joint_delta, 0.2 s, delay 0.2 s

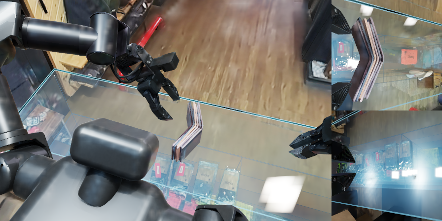R joints 0 -130 14 -95 117 15 -74, 384 -402 173, -1 44 -90, -100 -2 0, 19. L joints 41 142 58 -114 99 36 -26, 405 -10 149, 5 -57 -82, -100 -10 0, 86. Camera -121 -193 852, 57 23 -78, 38 -93 0

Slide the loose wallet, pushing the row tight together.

done
